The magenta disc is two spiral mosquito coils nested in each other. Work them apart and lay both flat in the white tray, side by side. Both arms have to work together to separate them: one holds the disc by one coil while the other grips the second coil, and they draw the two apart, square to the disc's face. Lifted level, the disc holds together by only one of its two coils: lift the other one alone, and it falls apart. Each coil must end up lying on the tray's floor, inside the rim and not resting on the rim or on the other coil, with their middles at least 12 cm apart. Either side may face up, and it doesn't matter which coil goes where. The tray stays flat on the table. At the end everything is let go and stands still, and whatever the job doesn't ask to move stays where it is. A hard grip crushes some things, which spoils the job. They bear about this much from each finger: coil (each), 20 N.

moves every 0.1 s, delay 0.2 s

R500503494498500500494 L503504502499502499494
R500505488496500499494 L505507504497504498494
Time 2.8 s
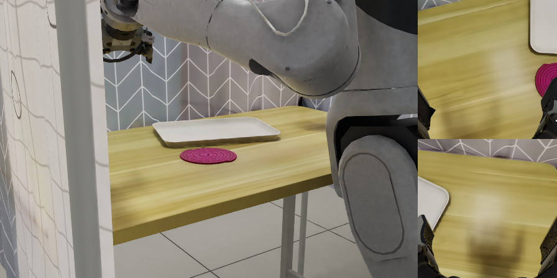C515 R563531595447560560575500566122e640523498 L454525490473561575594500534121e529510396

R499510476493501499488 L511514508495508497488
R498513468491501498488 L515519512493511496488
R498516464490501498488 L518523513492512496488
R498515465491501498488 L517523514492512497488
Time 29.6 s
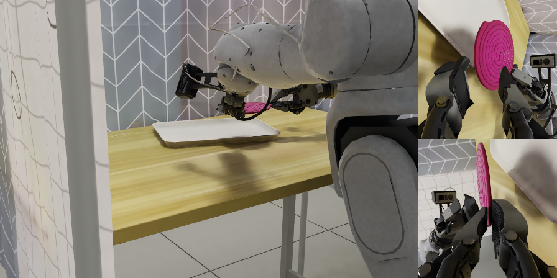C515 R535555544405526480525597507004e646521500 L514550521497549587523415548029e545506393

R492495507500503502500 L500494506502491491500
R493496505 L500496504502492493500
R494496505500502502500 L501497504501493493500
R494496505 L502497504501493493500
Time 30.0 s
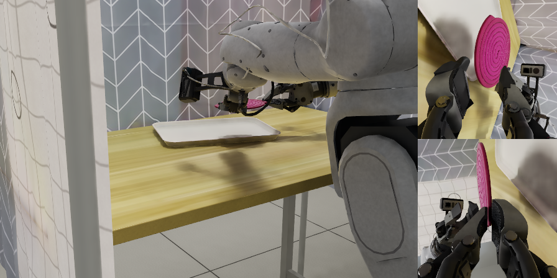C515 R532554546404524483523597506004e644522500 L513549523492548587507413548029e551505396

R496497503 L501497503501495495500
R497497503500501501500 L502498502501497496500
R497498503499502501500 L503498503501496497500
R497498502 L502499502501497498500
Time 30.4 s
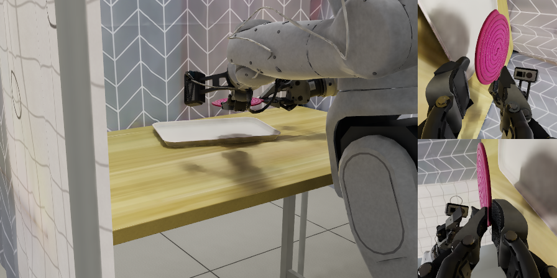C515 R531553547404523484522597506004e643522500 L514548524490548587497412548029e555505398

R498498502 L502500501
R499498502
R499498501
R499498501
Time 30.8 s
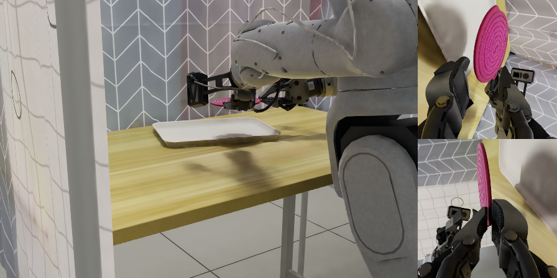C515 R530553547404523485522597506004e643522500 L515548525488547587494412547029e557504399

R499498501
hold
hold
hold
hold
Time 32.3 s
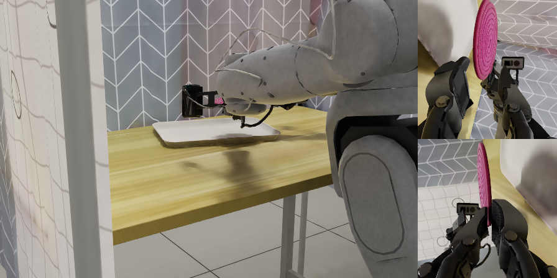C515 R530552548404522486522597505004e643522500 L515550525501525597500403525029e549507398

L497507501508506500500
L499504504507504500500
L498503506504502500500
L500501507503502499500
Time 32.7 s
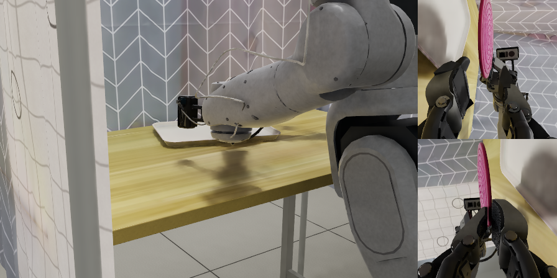C515 R530552548404522486522597505004e643522500 L515552526509512599501401512029e543510400

L501499505502502500500
L501500504
L501500505
L501500506
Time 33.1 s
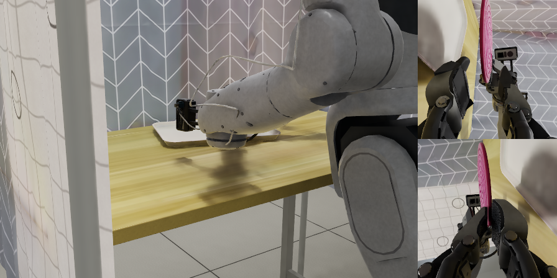C515 R530552548404522486522597505004e643522500 L515552528511510599501401510029e541512402

L500499504
L500499502
hold
hold
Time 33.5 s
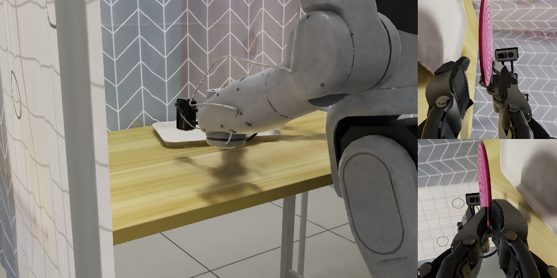C515 R530552548404522486522597505004e643522500 L515552529511510599501401510029e541512403

L500500501501500500494
L501500501501500500494
L501500501500500500488
L500499501500500500488
L500499500500500500489
L500500500500500500492
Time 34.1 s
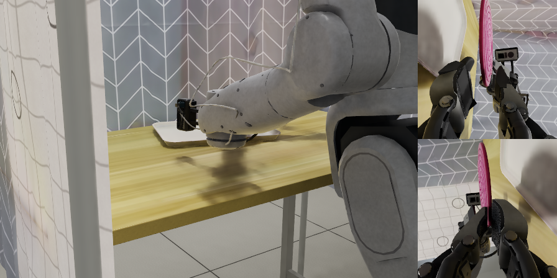C515 R530552548404522486522597505004e643522500 L515552530511510599501401510015e541512403

L500500500500500500493
L500500500500500500495
hold
hold
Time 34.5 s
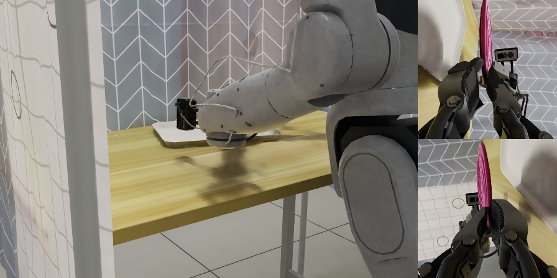C515 R530552548404522486522598505004e643522500 L515552530511510599501400510003e541512403

hold
L500500500500500500504
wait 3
L500500500501500500500
hold
R500501500 L500499500502500500500
R500502500 L500498500503500500500
R500503500 L500497500
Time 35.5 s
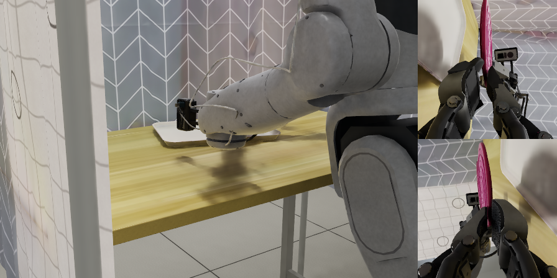C515 R530552548404522486522598505004e643522500 L515552530511509599501400508003e541512404

R500503500 L500496500
R500503500 L500494500
R500503500 L500495499
R500503500 L500495499
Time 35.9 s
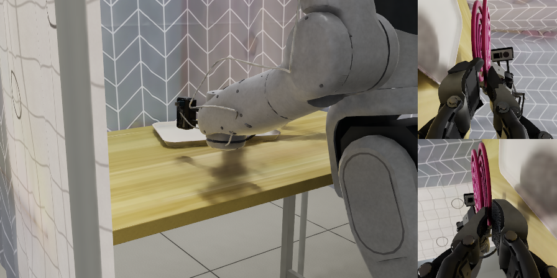C515 R530553548404522486522597505004e643522500 L515551530511507599501400507003e541512404

R500503499 L499495499
R500501499 L499497499
hold
hold
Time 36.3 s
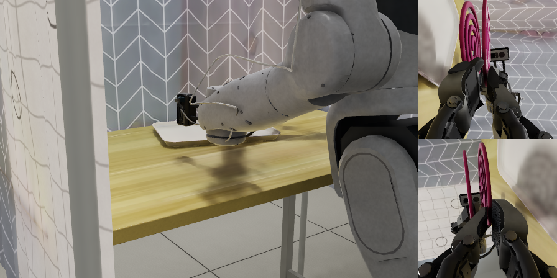C515 R530554548404522486522597505004e643522500 L515549530511507599501400507003e541512403

hold
hold
hold
hold
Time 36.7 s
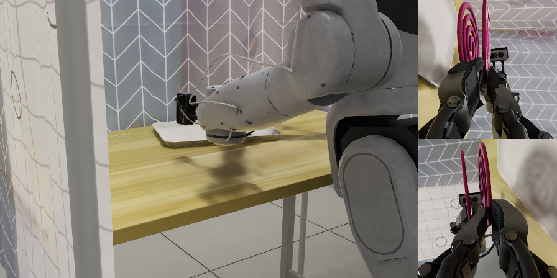C515 R530554548404522486522597505004e643522500 L515549530511507599501400507003e541512403

hold
R502500500 L500499497
R505500500 L500498494
R507501505500502499500 L491499496498500500500
R508502511501504498500 L483500501496500500500
R505503517500507497500 L474500508493500501500
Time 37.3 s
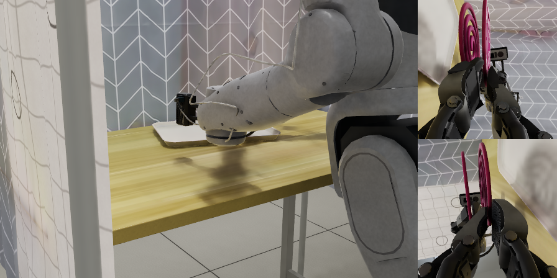C515 R531554548404522486522597505004e643522500 L514549528511508599500400508003e540512402

R502504519500508495500 L470500514492500502500
R500503519500508494500 L466499517492500503500
R499502519500508495500 L466500518491500502500
R499501516500507496500 L471500515492500502500
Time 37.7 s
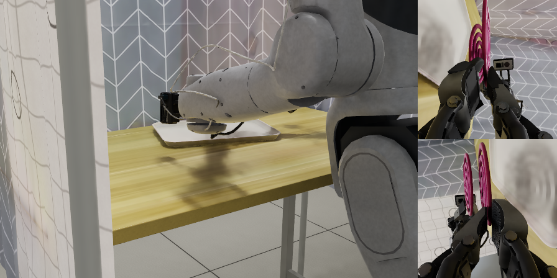C515 R533556554404529495529596502004e643522499 L503551532511521597501402521003e534514405

R499504513500506493500 L473503514490500502500
R499506512500506490500 L472509514487500502500
R497506508500504490500 L477508513488500503500
R497506504500502490500 L486510510488500503500
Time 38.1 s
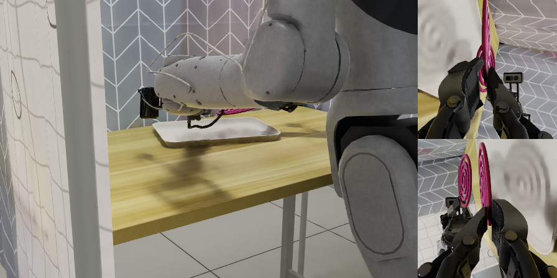C515 R533559560408540504540592498004e642522499 L492554537511537592502407537003e526516411

R498506503500501491500 L493512508488501502500
R499506503501501492500 L494511507490501502500
R500510503501501492500 L494515505492500502500
R500512502500501493500 L496518503493500501500
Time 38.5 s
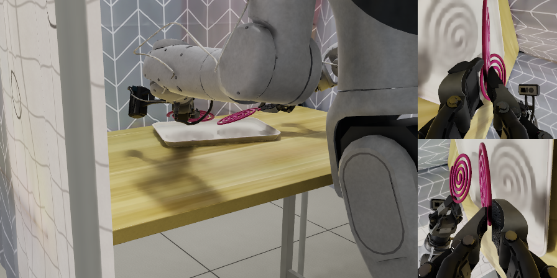C515 R532563561415552505551586496004e641522501 L487559540509552585505415552003e519517416

R501508502500501496500 L498513502496500501500
R501508502 L499511501
R502511501 L500513500
R502512501 L500513499
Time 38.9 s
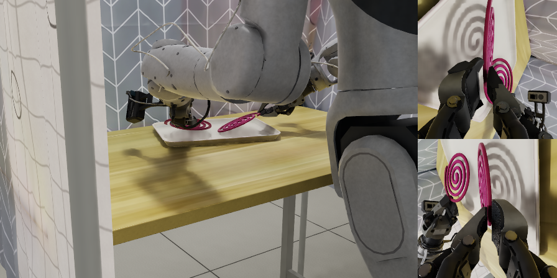C515 R532566561417556506556583496004e640523502 L486565540509557582506418556003e517518419

R502509500 L501508500
R502507500 L501507500
R502507500 L501507500
R502508500 L501507500
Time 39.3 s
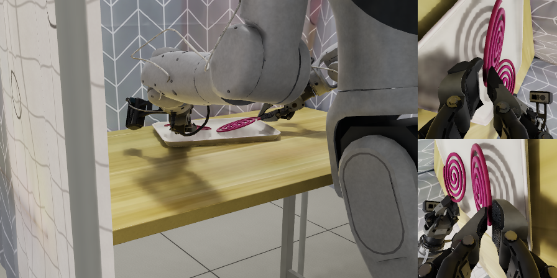C515 R532568561418556506556583496005e640523502 L486568540509557582506418557004e517518419

R502508500 L501507500
R502507500 L500506500
R502507500 L500506500
R501506500 L501504501
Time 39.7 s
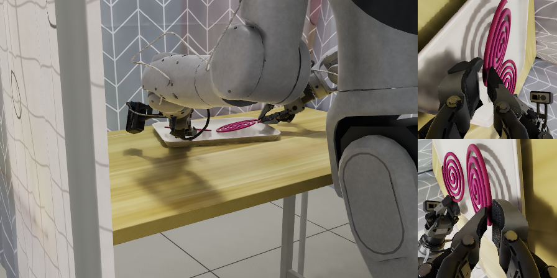C515 R532570561418556506556583496005e639523502 L486570540509557582506418557004e517518419

R501504500 L501502501
R501502500
R501502500
R501502500
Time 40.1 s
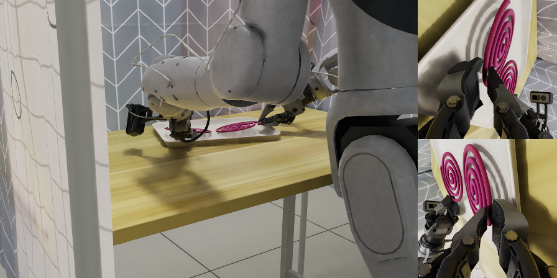C515 R532571561418557506556582496005e639523502 L486571540509557582506418557004e517518420

R501502500
R501502500
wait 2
R501501500500500499514 L500500500499500500514
R501500500500500499505 L500500500499500500506
R501497500 L500497499
R503497501 L499497498
R505496501 L499498494
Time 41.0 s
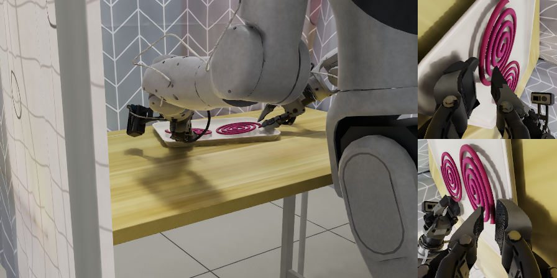C515 R533572561418558506557582496010e640523502 L486571540509558581506418558009e518518419

R508495501 L498498491
R511493501 L498495488
R513490501 L498492486
R518480500500500500521 L497482481500500499522
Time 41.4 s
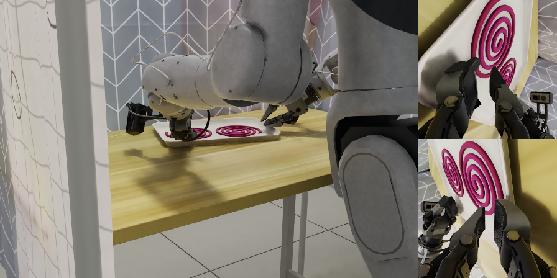C515 R536571561418558506557582496009e642522501 L486570537509558581507418557009e518517417

R521471500500500500521 L497474478500500499522
R521467501501500501514 L496470478500500501514
R520468501 L497470479
R516476500 L498477484
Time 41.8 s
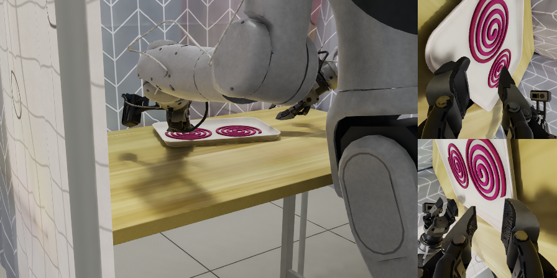C515 R543562560418557506557582495029e648521500 L485561530509558581506418557030e518516410

R511482501 L498484489
R505490500 L499493494
R502494501 L499497497
R500497501
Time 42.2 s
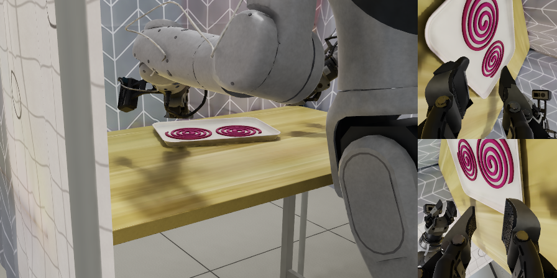C515 R548555560418557506557582496029e653519499 L484554525509558581507418557030e519514405

R500497501
R500498501
R500498501
R500498501
R500498501
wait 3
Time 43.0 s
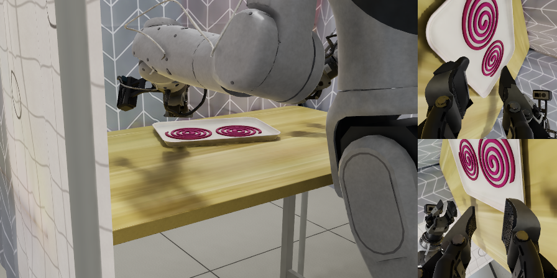C515 R548554560418557506557582496029e653519499 L484554525509558581507418557030e519514405

hold
hold
hold
hold
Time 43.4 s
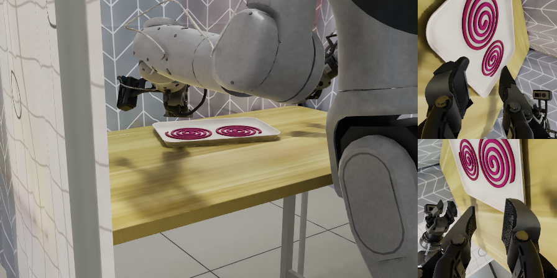C515 R548554560418557506557582496029e653519499 L484554525509558581507418557030e519514405

hold
hold
hold
hold
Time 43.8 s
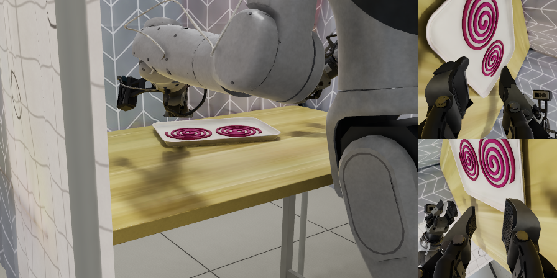C515 R548554560418557506557582496029e653519499 L484554525509558581507418557030e519514405

hold
hold
hold
hold
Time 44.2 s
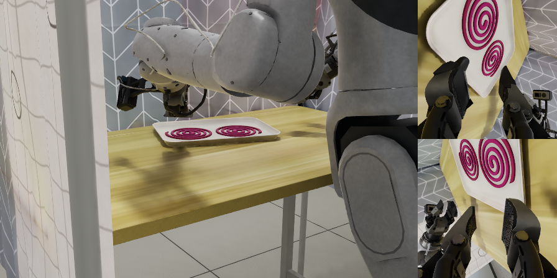C515 R548554560418557506557582496029e653519499 L484554525509558581507418557030e519514405

done
